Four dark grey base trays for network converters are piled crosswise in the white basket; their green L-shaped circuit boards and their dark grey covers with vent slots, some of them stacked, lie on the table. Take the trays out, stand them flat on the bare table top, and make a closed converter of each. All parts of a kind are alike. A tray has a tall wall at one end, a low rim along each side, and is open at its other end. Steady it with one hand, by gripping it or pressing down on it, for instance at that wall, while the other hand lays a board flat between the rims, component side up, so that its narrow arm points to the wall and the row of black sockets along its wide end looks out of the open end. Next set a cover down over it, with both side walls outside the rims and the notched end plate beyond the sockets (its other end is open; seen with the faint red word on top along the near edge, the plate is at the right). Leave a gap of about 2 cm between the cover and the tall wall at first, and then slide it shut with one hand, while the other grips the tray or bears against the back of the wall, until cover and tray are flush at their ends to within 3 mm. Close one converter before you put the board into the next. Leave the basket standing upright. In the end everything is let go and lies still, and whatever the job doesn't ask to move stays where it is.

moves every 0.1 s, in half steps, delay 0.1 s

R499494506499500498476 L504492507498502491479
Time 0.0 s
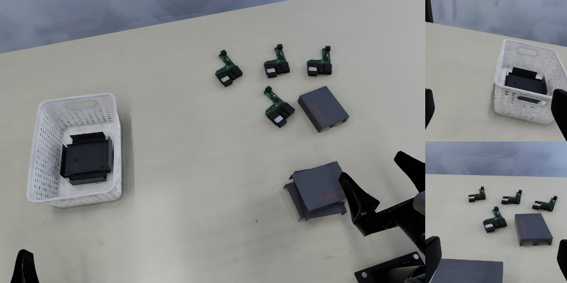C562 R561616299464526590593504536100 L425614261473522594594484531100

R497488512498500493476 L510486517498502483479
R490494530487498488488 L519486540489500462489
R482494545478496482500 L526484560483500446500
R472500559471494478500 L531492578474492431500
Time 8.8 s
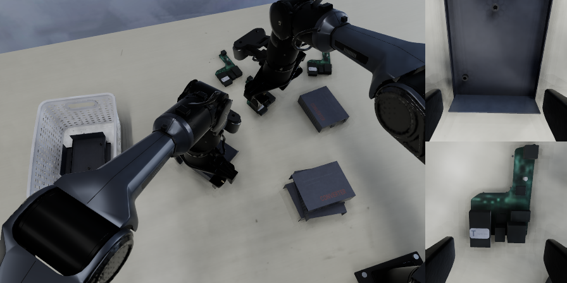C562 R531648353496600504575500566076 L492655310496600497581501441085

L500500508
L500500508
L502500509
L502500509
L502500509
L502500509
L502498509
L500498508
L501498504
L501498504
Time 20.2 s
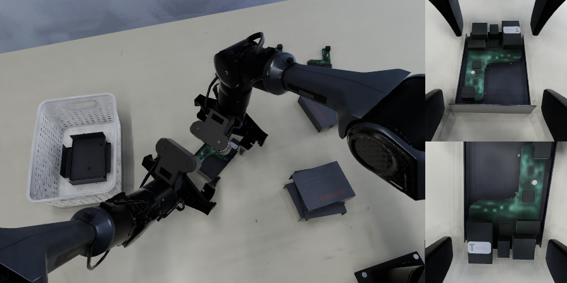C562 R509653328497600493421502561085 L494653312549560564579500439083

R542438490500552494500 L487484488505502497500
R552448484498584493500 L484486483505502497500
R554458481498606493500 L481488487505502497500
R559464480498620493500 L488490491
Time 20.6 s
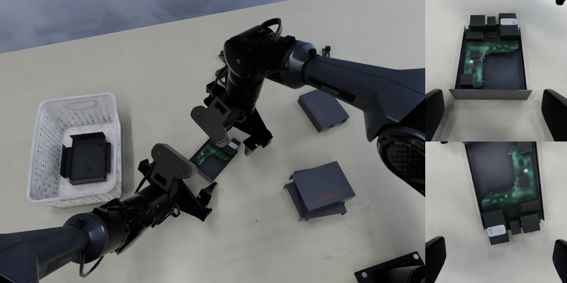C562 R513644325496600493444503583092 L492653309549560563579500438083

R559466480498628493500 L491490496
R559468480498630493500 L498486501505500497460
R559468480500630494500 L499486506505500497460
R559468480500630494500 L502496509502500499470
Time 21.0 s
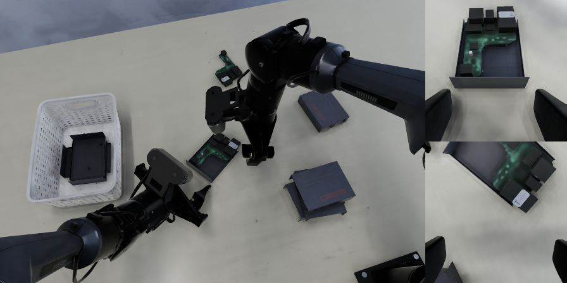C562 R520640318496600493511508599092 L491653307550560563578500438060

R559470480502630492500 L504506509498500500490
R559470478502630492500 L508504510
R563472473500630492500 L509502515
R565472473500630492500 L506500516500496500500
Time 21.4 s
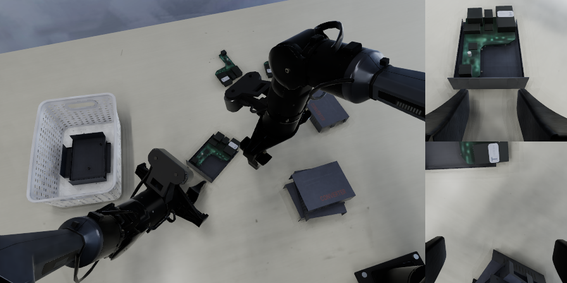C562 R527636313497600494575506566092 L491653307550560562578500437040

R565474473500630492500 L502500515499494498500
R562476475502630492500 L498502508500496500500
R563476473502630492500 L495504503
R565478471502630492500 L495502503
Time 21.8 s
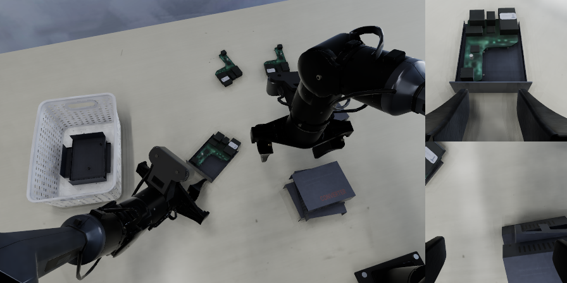C562 R535632309497600497600503499092 L491654308550560563578500438040

R565478471502630492500 L495502503
R566482469502628492500 L497502503
R566484469502628492500
R562492475503610495500
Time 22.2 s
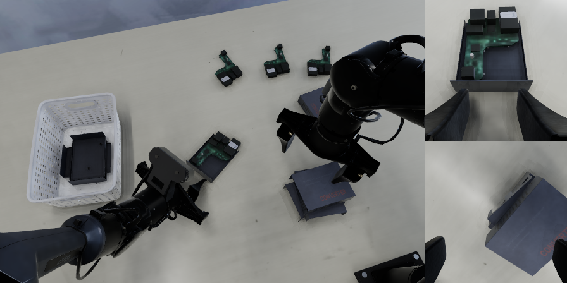C562 R543630305498600499574501433092 L491654308550560563578501438040

R557500480505592497500
R547522485503560495500
R535540493501536494500
R522536502501516494500
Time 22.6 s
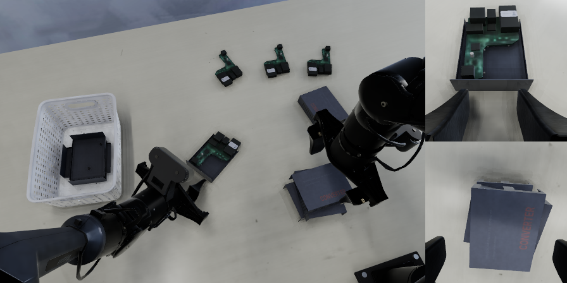C562 R552632301500600499534499406092 L491654308549560563578501438040

R514522508503506497500
R507512506500502498500
R501506502
R501504502
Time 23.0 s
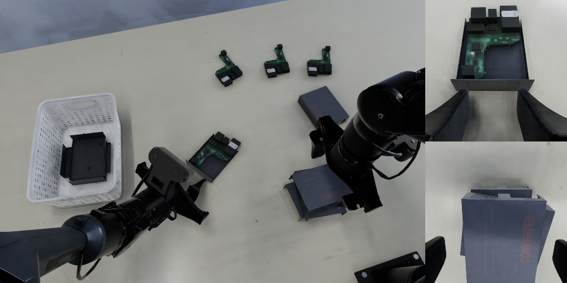C562 R552635301500600500530500405092 L491654308549560563579500438040

R503502503
R505502503
R503502503
R504502501
R506502501
R506500501
R503500503
R503500503
R503500503
R503500503
R503500503
R503500503
R503500505
R503498505
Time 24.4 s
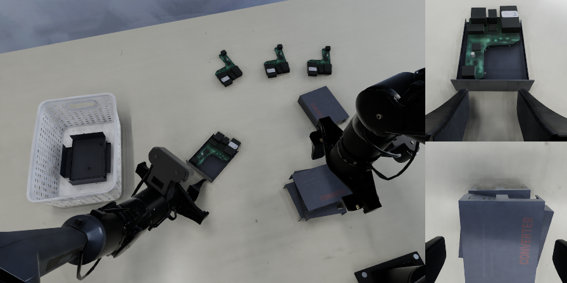C562 R553636300501600499529499404092 L491654308549560563579500438040

R501498504
R501498504
R501498504
R503502505
R507508504502498500500
R507520504
R506532500503496503500
R504534499
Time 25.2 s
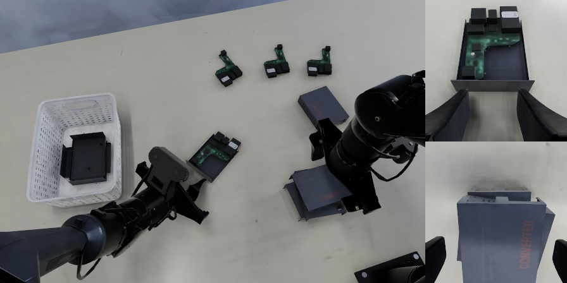C562 R553638300501600499530499404092 L491654308549560563579500438040

R502530499
R500520500
R500514500
R498506500500498500469
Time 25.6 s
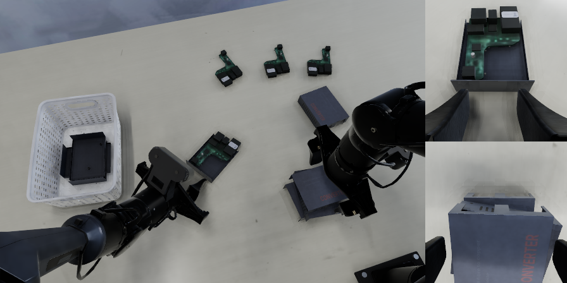C562 R553642300501600501531501405092 L491654308549560563579500438040

R499504498498498500469
R500502498498500500483
R500502498498500500489
R495482503501500502489
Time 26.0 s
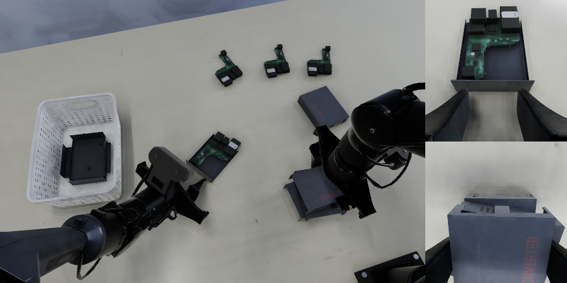C562 R553643300500600501530501405073 L491654308549560563579500438040

R492462508503498503489
R465450524505490505490
R441442536505480505490
R400454559513464512490
R371468576519452515490
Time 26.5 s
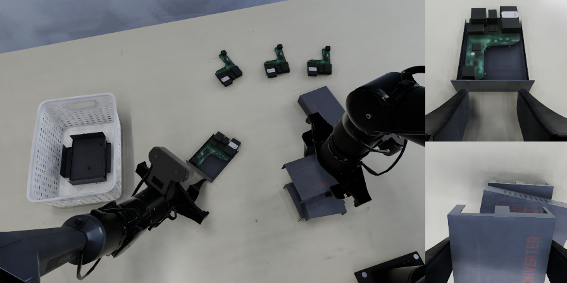C562 R547636305498600504537505407073 L491654308549560563579500438040

R354486584522446518490
R347494589524444519490
R351506588526446519490
R357516583525450517490
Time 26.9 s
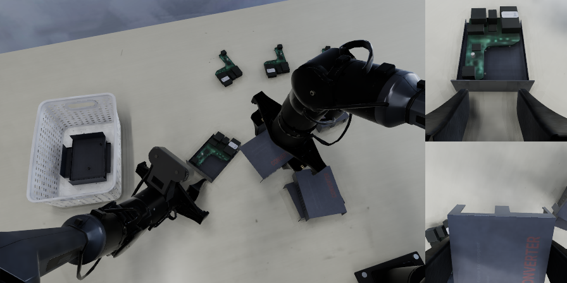C562 R525636318489599512561516423073 L491654308549560563579500438040

R386530564519464513490
R412540545514476510490
R448532526507488506490
R469520517505496505490
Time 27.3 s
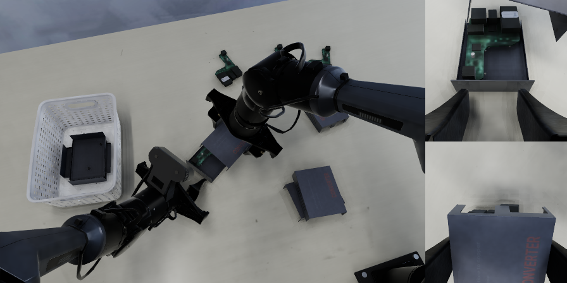C562 R508643326482597516574525438073 L491654308549560563579500438040

R483506508501500504490
R491502502
R492496500
R491494502
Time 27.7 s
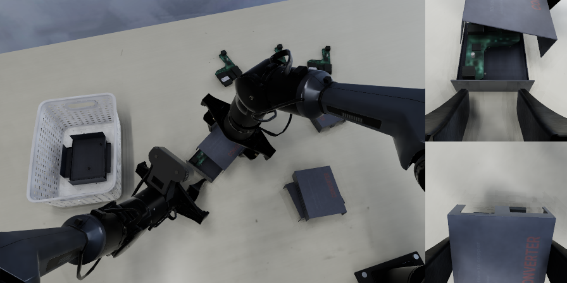C562 R506647326482597516575524438073 L491654308549560563579500438040

R493492502
R493492502
R495492503
R495492503
R495492503
R495492503
R495492503
R495492503
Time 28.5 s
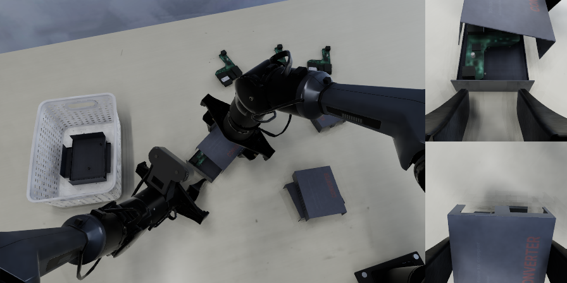C562 R506647326481597516575525438073 L491654308549560563579500438040

R498494501
R498494501
R500494502
R500494502
R500494502
R500494502
R500494502
R500494502
R500494502
R500494502
R500496502
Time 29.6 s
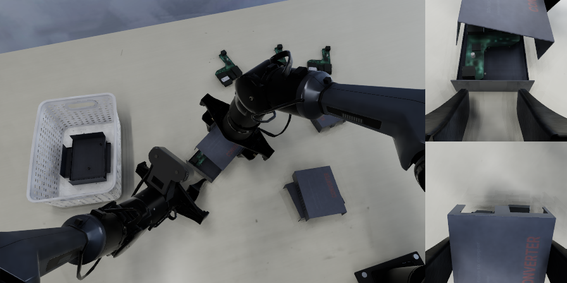C562 R505647326480597516575526439073 L491654308549560563579500438040

hold
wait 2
R500478502502498499490 L499486498
R499456506506496500490 L495472495502500499500
R501456496504498499490 L488472491507498498500
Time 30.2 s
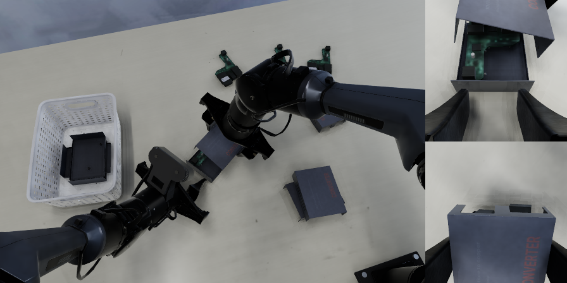C562 R505645327479596517574527439073 L491653309549560563579500438040

R505466487 L481478485507498496500
R503504486497500495490 L488504489
R496538491496500493490 L500518498
R496546493496500493490 L506518501
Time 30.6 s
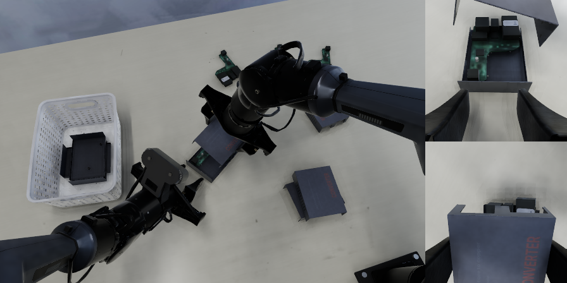C562 R505640326478596519574529439073 L490651308550556566579500439040

R497542495498500493490 L506514501
R497526495497500495490 L501510496499504504500
R496518493 L496510491497504503500
R499514496 L497510489497504503500
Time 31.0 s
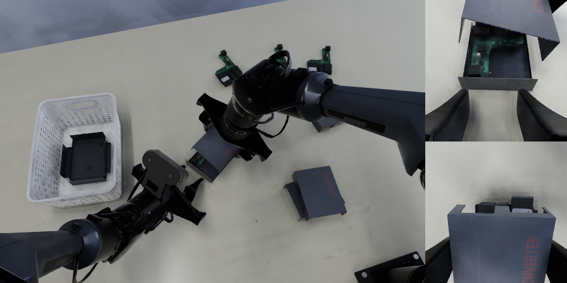C562 R504645325480596517574527439073 L489653308550556566580500440040

R499512496 L499510489
R499510498 L496510491
R500510498 L496508491
R500510498 L496508493
R500510498 L496508493
R500510498 L496508491
R500510498 L498506491
R500508498 L498506491
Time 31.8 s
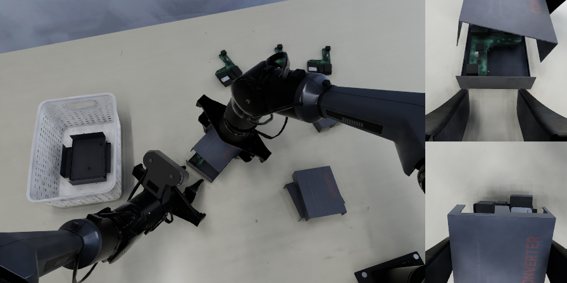C562 R504646325480597517575526439073 L490653308550557565579501439040

R500504500 L498508491
L498508491
L498508491
L498506491
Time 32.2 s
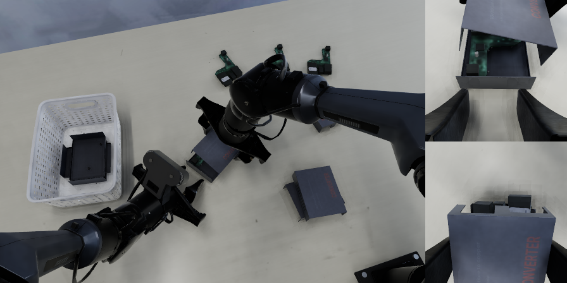C562 R504646324481597516575525438073 L490653308550557565579501439040

R504502507 L498506491
R507504512 L498506491
R511510515501498502490 L498506493
R513516520 L498506493
R511520519501498502490 L498506493
R511526513 L498506493
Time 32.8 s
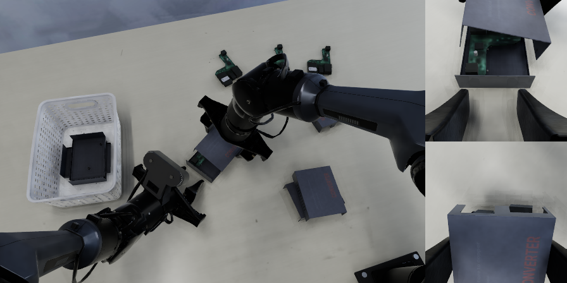C562 R505648327481597517576526440073 L490654308550557565579501438040

R505524505497498497490 L497506495
R500520502 L497504495
R497512503495500495490 L497504495
R492506506495500495490 L497504495
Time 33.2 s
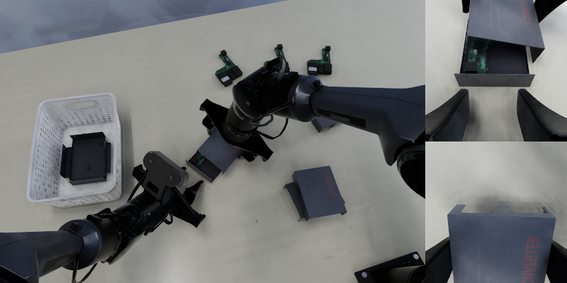C562 R506652328482597516577524441073 L490654307550557565579501438040

R490500506493500494490 L497504495
R493500504492500492490 L499504498
R496502501490500489490 L499504498
R498502501491500487490 L499502498
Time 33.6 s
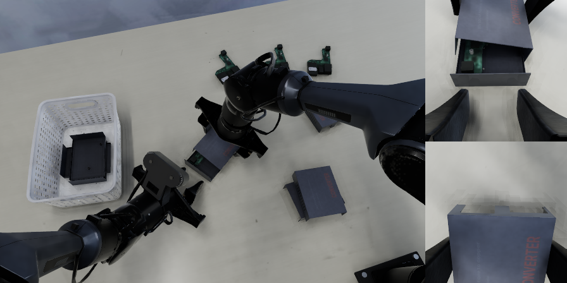C562 R504653329485598513578520440073 L489654307550557565579501438040

R500504500489500485490 L499502498
R500504498488502484490 L499504498
R502504499488502484490 L499502498
R503504497488502484490 L499502498
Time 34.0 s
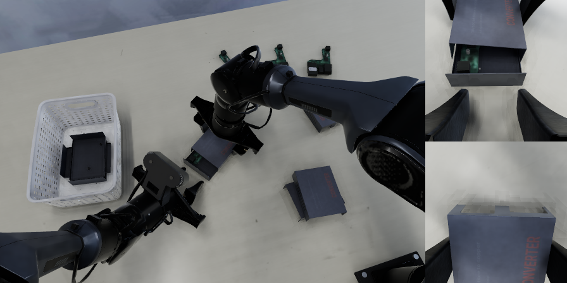C562 R503654330492599508579512439073 L490654307550557565579501438040

R503504497488500484490 L499502498
R503502497489500485490 L499502498
R502504492492500492490 L499504498
R503504488493502496490 L499502498
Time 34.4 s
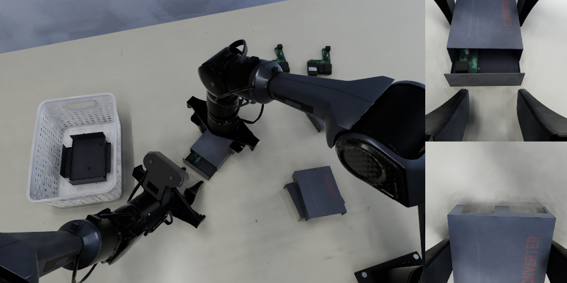C562 R503655330499600503579503439073 L490654307550557565579501438040

R503504488
R503504488
R503502488
R503502488
R503504488
R503504488
R503502488
R503502488
R503504488
R503504488
R502502490
R503502488
R503502488
R505498495 L500496506502500499500
R506494500 L502490515504500499500
R505496503494500499490 L501494519502500499500
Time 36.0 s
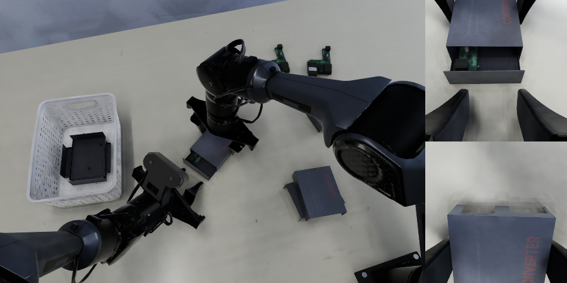C562 R503655330499600502579502439073 L489654307550558564579501438040

R505496505494500500490 L502500525500498500500
R500498500494498500490 L509500527
R494498492493498502490 L518502527499496498500
R491490485493500502490 L517502521
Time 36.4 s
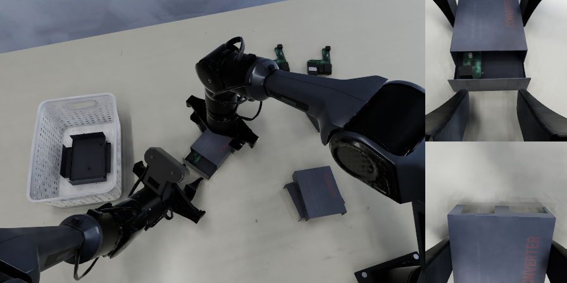C562 R503655331500600501580501439073 L489654310550558565579501438040

R491484479495502503490 L512502516
R487484480497502505490 L510502511
R484486481499500506490 L508500510
R485488480499500506490 L510496511
